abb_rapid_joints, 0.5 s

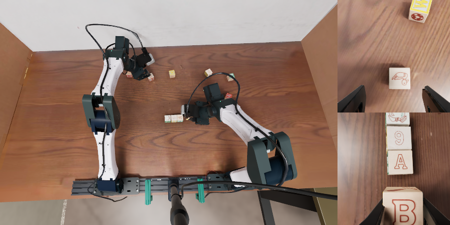R joints 15 95 54 -32 -28 -71, 300 -95 67, 13 51 -85, 99 -4 13, 31. L joints -5 142 127 -55 30 55, 547 116 87, 26 -52 -81, -91 -42 -2, 54. Camera 44 15 864, 33 -1 -94, -4 -100 -1
T_ROB_R: MoveAbsJ [14.6,95.4,53.6,-32.1,-27.9,-71.0], vmax, fine, tool0;
T_ROB_R: g_MoveTo 30.5;
T_ROB_L: MoveAbsJ [-5.0,142.3,127.4,-54.6,30.1,54.8], vmax, fine, tool0;
T_ROB_L: g_MoveTo 53.9;

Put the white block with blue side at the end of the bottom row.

T_ROB_R: MoveAbsJ [15.6,105.9,57.4,-31.8,-28.1,-70.8], vmax, fine, tool0;
T_ROB_R: g_MoveTo 20.5;
T_ROB_L: MoveAbsJ [-6.1,145.7,123.3,-48.1,29.9,53.2], vmax, fine, tool0;
T_ROB_L: g_MoveTo 53.6;
